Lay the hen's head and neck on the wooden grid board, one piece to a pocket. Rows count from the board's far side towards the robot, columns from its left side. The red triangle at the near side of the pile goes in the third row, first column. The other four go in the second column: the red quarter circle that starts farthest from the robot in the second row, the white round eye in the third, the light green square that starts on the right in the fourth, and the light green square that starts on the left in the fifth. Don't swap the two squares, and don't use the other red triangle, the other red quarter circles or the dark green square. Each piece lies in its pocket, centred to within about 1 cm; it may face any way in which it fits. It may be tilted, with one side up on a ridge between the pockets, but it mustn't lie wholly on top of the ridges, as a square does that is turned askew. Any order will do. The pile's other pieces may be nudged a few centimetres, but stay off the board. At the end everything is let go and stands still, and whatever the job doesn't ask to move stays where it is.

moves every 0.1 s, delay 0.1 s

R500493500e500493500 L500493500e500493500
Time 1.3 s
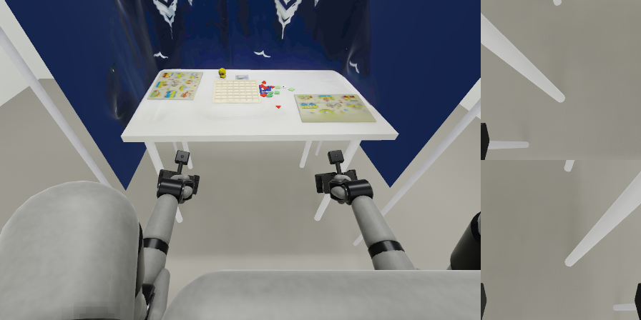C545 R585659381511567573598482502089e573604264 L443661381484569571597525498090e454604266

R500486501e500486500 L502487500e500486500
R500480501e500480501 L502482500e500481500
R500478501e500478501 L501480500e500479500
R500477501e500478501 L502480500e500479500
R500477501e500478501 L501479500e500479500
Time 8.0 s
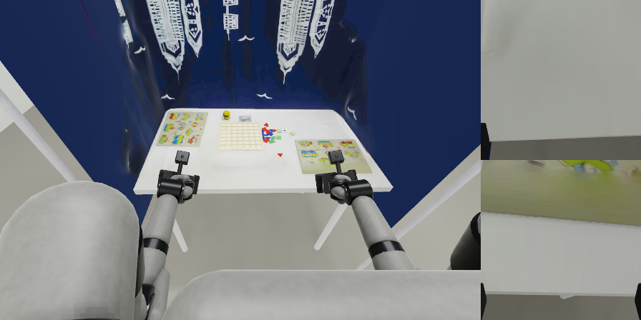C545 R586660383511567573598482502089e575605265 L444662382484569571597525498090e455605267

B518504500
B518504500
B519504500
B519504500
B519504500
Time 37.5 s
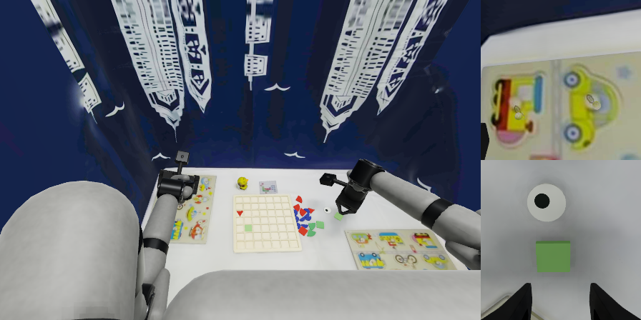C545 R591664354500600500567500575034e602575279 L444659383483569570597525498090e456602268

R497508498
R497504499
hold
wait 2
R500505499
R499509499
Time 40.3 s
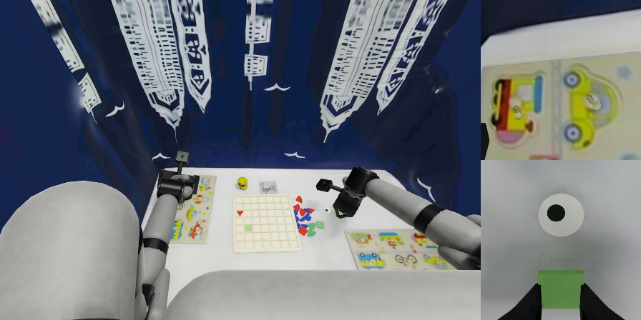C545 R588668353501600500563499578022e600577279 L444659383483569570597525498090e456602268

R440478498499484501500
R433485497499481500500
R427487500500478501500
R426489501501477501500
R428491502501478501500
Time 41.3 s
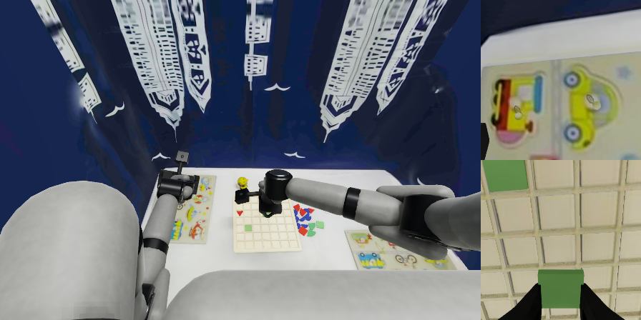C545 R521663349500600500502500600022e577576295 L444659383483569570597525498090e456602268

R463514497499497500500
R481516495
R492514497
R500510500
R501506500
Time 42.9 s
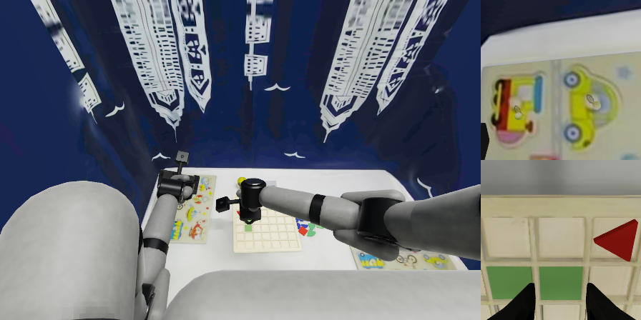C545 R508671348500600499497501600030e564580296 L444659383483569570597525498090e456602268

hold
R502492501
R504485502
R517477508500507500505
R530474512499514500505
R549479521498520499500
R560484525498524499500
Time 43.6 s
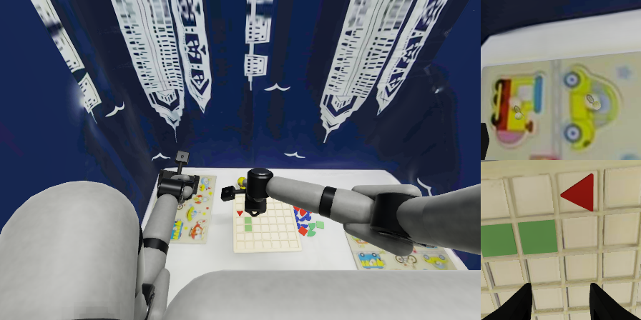C545 R515662353499600501509499600034e569578297 L444659383483569570597525498090e456602268

R565492527499526499500
R565498526499526500500
R559504524499522500500
R556511519497518499500
R541515513497510500500
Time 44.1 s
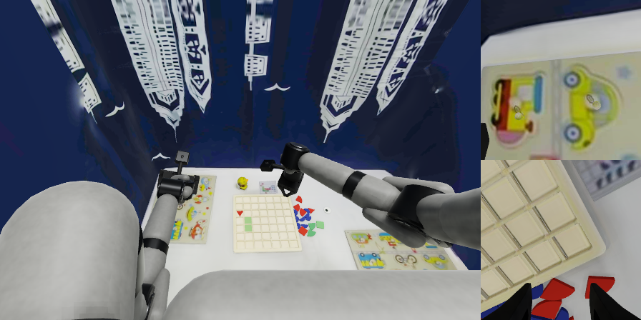C545 R547659369500600501550499587034e576575298 L444659383483569570597525498090e456602268

R526513511499504501500
R507510507
R501509504
R499508501
R499507500
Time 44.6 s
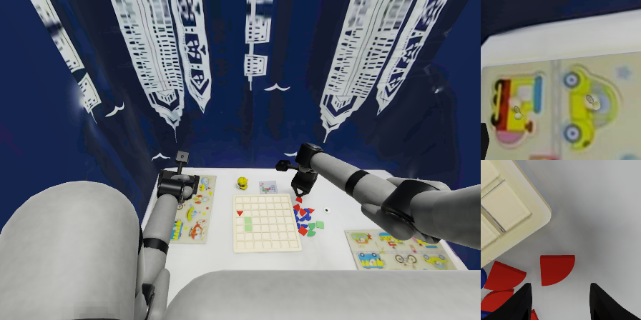C545 R557666373499600499555501583034e574575299 L444659383483569570597525498090e456602268

R499504499
R498501499
hold
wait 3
R499504499
R499509499
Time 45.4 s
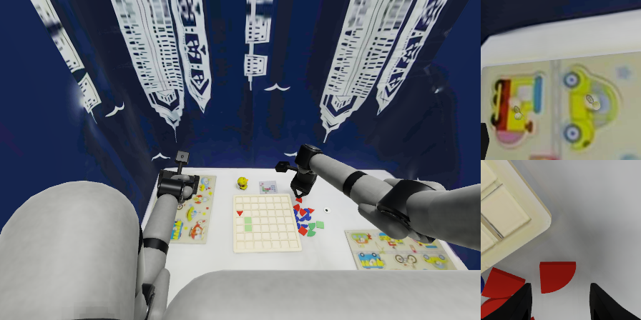C545 R557667374499600499555501583034e572575300 L444659383483569570597525498090e456602268

R499512498
R498512498500499500500
R498509499
R498507499
R499504499
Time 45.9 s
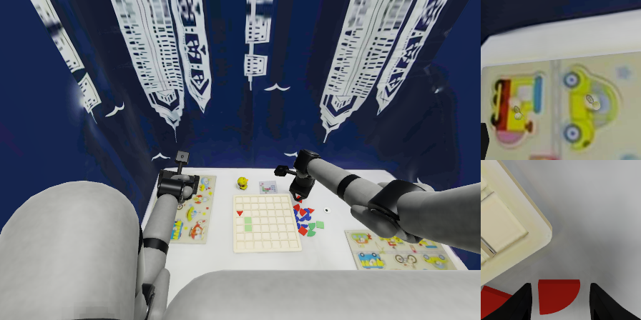C545 R557672373499600500555501584034e569576300 L444659383483569570597525498090e456602268

R499503500
R499501500500500500483
R500500499499500500483
R500500499499500500493
hold
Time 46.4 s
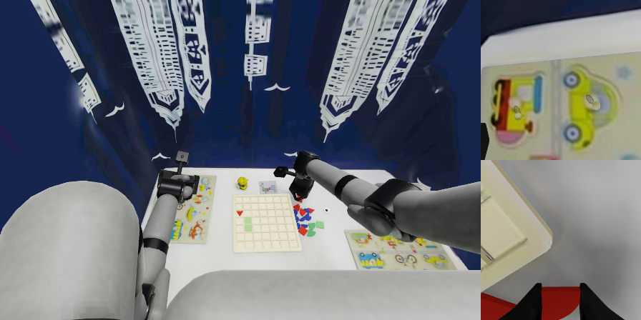C545 R556674373500600499555501584022e567576300 L444659383483569570597525498090e456602268

hold
hold
R500499500500500500506
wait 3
R500492500
R500484500500499500500
R489474497500494501500
R481468495500489500500
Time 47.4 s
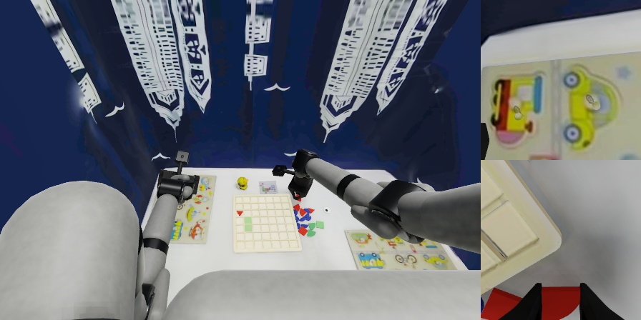C545 R554670373500600499552501586022e569576300 L444659383483569570597525498090e456602268

R460471494500483500500
R445477492500478500500
R433487489500476501500
R428493489500476501500
R431500491501479500500
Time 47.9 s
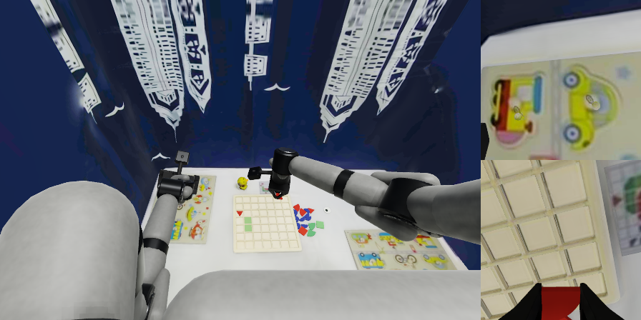C545 R530661367500600498519502598022e570573300 L444659383483569570597525498090e456602268

R436507491501483500500
R454514492500490501500
R465519492499496501500
R483519496
R492514499
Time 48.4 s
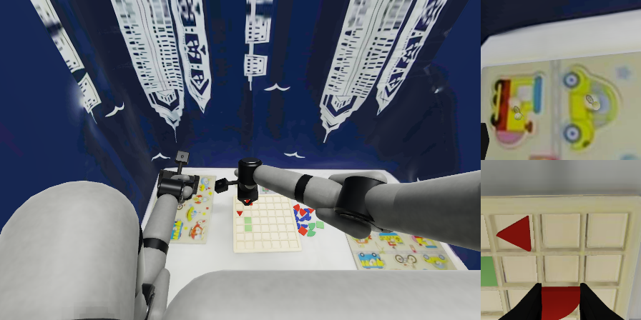C545 R506667363500600498499502600022e553574302 L444659383483569570597525498090e456602268

R497508501
R497505501
R498502501
R498500501
R499499502
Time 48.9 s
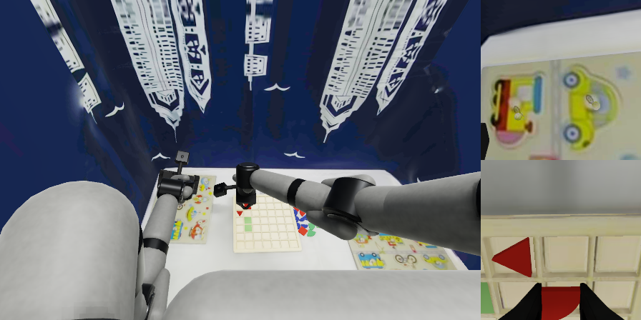C545 R505672362500600498499502600022e548575301 L444659383483569570597525498090e456602268

R499499502
R499499502
R499499502
hold
hold
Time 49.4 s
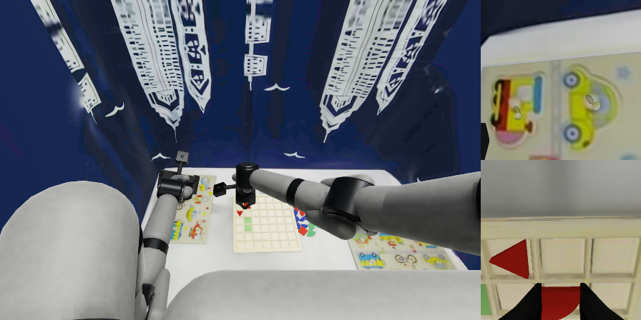C545 R504671363500600498499502600022e548575301 L444659383483569570597525498090e456602268

hold
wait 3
R500499500500500500514
R500499500500500500508
hold
hold
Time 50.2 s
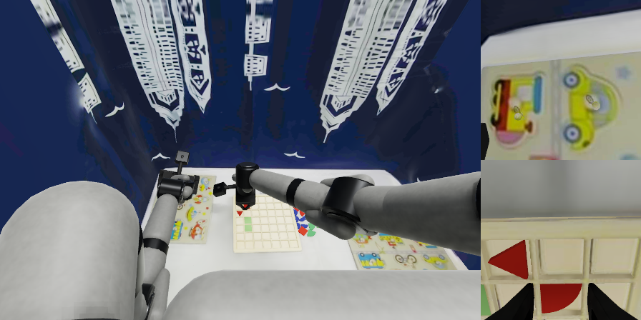C545 R504671363500600499499501600031e548575301 L444659383483569570597525498090e456602268

hold
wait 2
R503493499
R505487499
R520481499500500500505
R535478501500500499505
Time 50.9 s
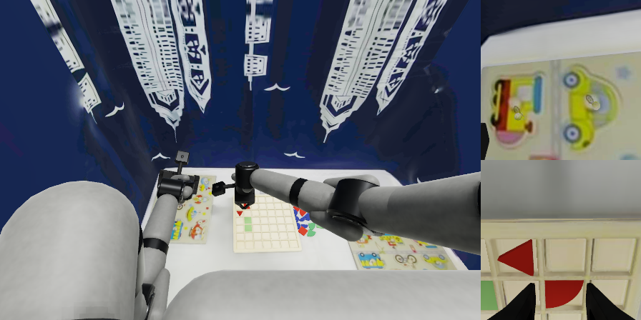C545 R504668362498600500497500600031e553575301 L444659383483569570597525498090e456602268

R556482499
R568485498499502498500
R576490496498502498500
R576493496498501498500
R574496496
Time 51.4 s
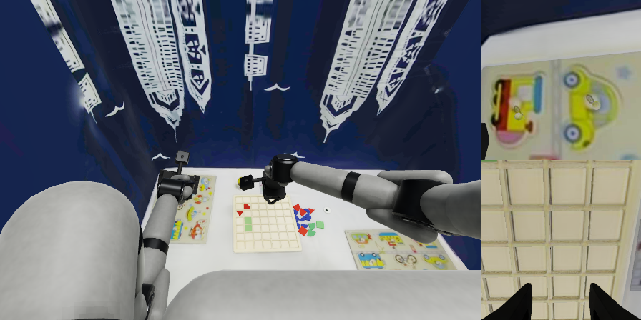C545 R531660362499600500497500600034e578571298 L444659383483569570597525498090e456602268

R572497497
R572498498
R570500498
R564504497
R557508495
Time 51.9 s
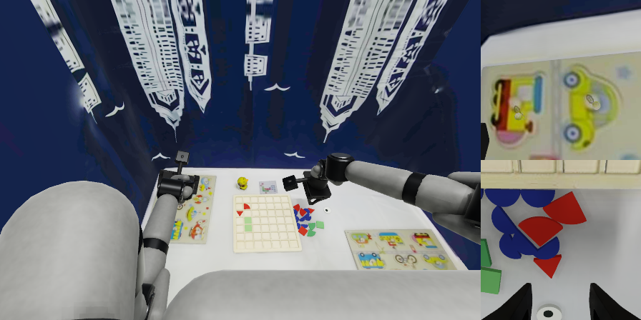C545 R565660362500600500496500600034e597564291 L444659383483569570597525498090e456602268

R543512493
R533512494
R516511497
R507511499
R501508499
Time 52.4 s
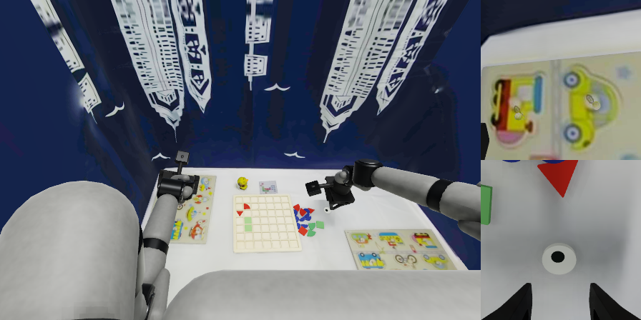C545 R582665360500600499498501600034e601563287 L444659383483569570597525498090e456602268

R498506500
R499502501
hold
hold
hold
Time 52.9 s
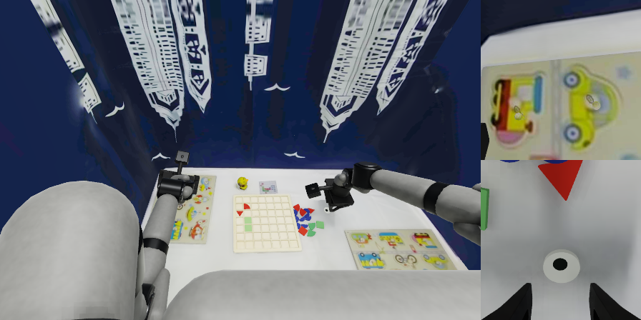C545 R582667359499600499498501600034e600565288 L444659383483569570597525498090e456602268

R499503501
R498508501
R497511499
R496511498
R498509499
R498506500
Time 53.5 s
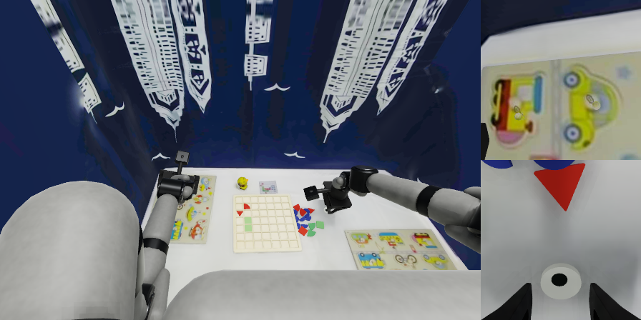C545 R581671360500600499498501600034e598567288 L444659383483569570597525498090e456602268

R499504500
R499502500
R500501500500499500484
R500500501500499500484
R500500501500500500493
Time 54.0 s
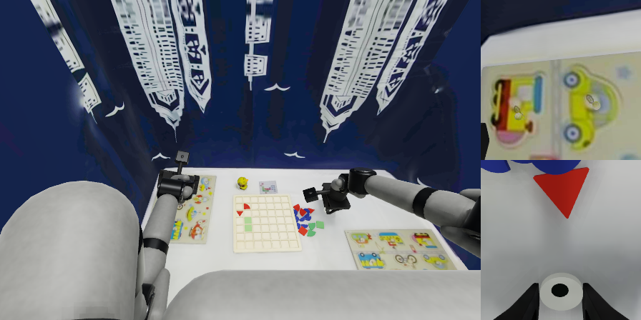C545 R581673360500600499497501600024e597569288 L444659383483569570597525498090e456602268

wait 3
R500499499500500500506
R499499500
hold
hold
R499492500
R499485500
R491477499
R484470500
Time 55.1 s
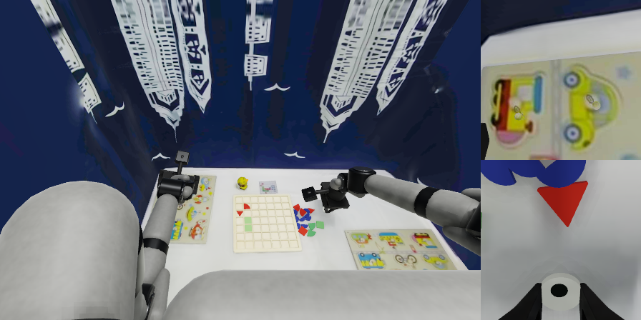C545 R579671359499600499496501600022e598568288 L444659383483569570597525498090e456602268

R462472500
R447477498
R434485496
R428489497
R428492498
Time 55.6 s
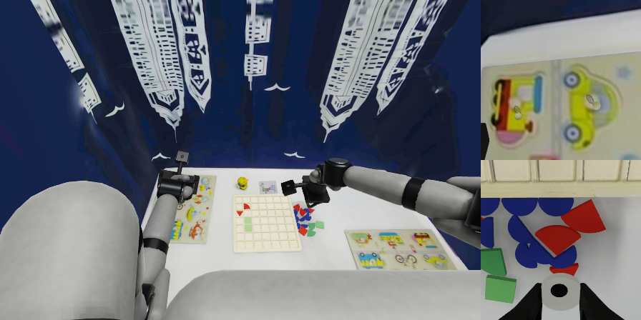C545 R557661358500600499498501600022e595566291 L444659383483569570597525498090e456602268

R429494499
R429499498
R431503498
R438508496
R442512493
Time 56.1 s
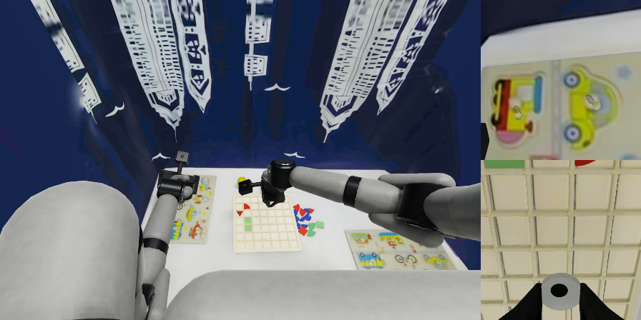C545 R523661358500600500497500600022e576572298 L444659383483569570597525498090e456602268

R459516494
R471517497
R485514499
R495512499
R499508501
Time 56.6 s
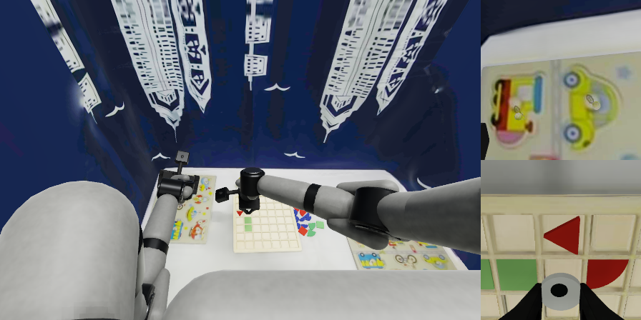C545 R507669355499600499497501600022e559577299 L444659383483569570597525498090e456602268

R500506501
R499502501
hold
hold
hold
R500499501500500500514
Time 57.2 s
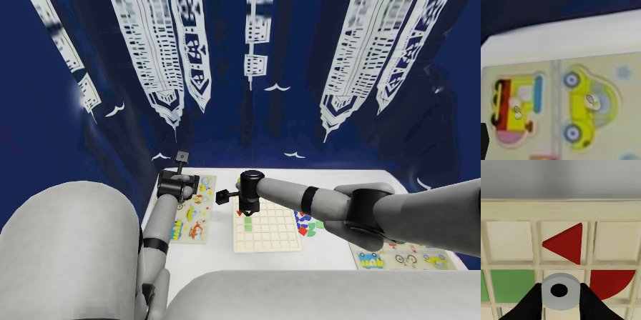C545 R507671355500600499497501600022e558578299 L444659383483569570597525498090e456602268

R500499501500500500508
hold
hold
hold
hold
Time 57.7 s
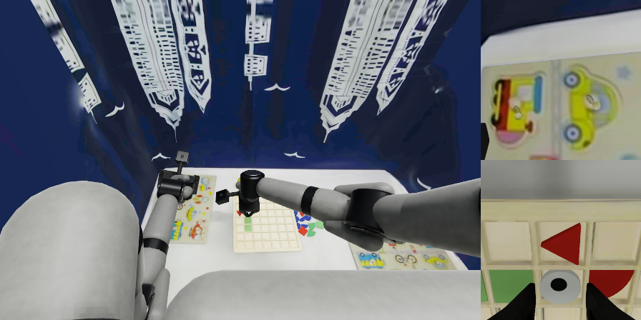C545 R507671356499600499497501600030e558578299 L444659383483569570597525498090e456602268

hold
R500493500
R500487500
R500474499500500500530
R503466499499501499530
R505466500499501499517
R505469500
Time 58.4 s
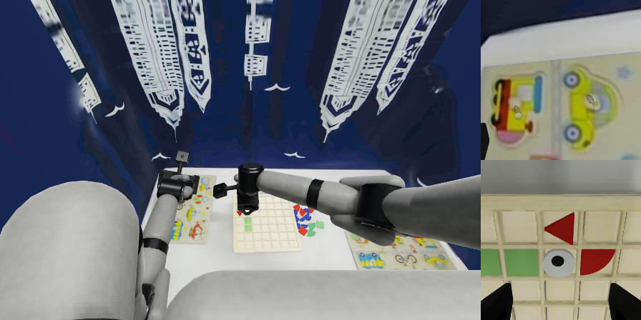C545 R506661356499600500497500600058e562575300 L444659383483569570597525498090e456602268

R505479498
R504486497
R504494496
R503498496
R503500496
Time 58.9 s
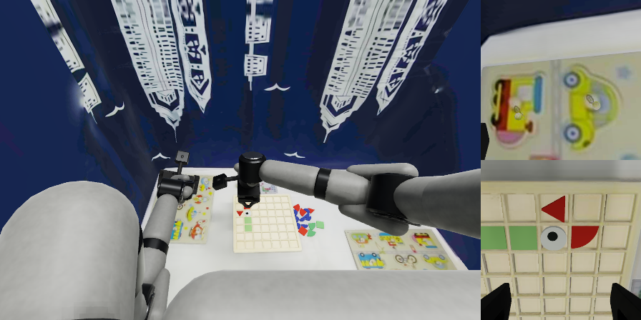C545 R506652357499600501497499600059e565571302 L444659383483569570597525498090e456602268

R502500496
R502500496
R502500496
R502499498
R501499498
hold
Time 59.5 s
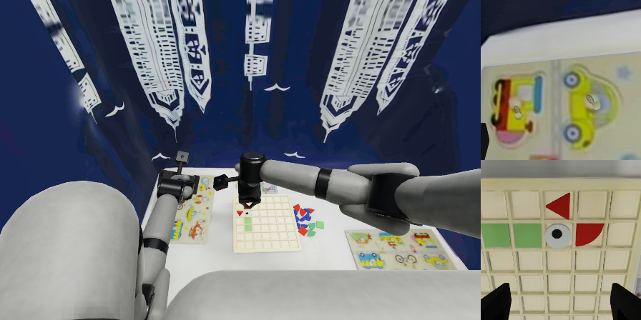C545 R507653356500600499497501600059e566571302 L444659383483569570597525498090e456602268

hold
hold
hold
hold
hold
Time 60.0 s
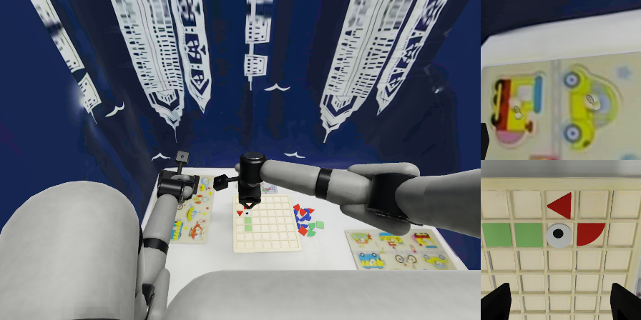C545 R507653356500600499497501600059e566570302 L444659383483569570597525498090e456602268

hold
hold
hold
hold
hold
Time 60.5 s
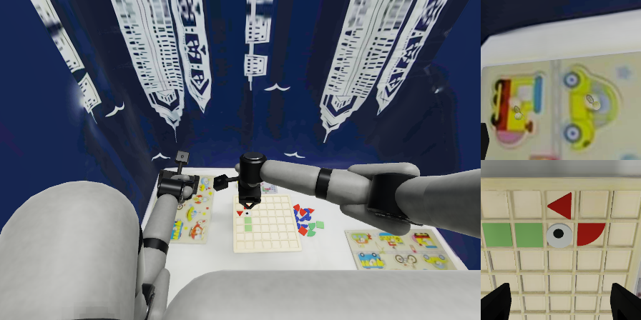C545 R507653356500600499497501600059e566570302 L444659383483569570597525498090e456602268

hold
hold
hold
hold
hold
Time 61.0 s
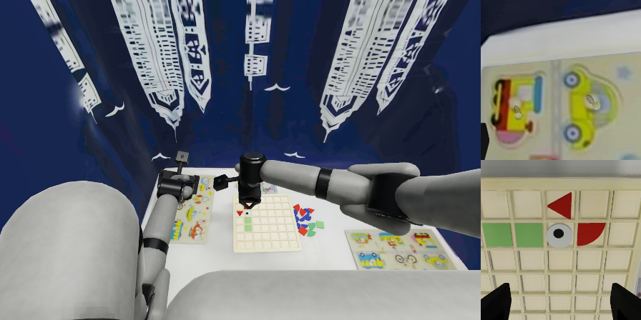C545 R507653356500600499497501600059e566570302 L444659383483569570597525498090e456602268

done
